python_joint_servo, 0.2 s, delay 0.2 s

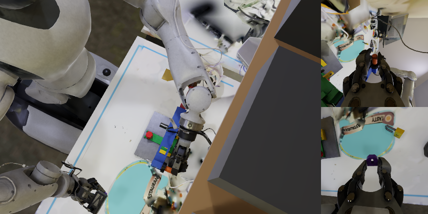R joints 57 -18 -109 -126 28 21 -22, 310 -350 89, 60 10 -79, -8 -98 -19, 30. L joints 19 -85 -20 -53 -41 11 -41, 519 -166 245, 12 -90 -43, 2 -43 90, 15. Camera 508 -254 1199, -13 26 -96, 90 44 0
right.servo_j([1.003, -0.307, -1.902, -2.196, 0.492, 0.362, -0.377])
right.gripper.move(0.030)
left.servo_j([0.336, -1.478, -0.345, -0.919, -0.711, 0.194, -0.710])
left.gripper.move(0.015)

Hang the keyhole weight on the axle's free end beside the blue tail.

right.servo_j([0.906, -0.143, -1.874, -2.267, 0.228, 0.489, -0.609])
right.gripper.move(0.000)
left.gripper.move(0.000)
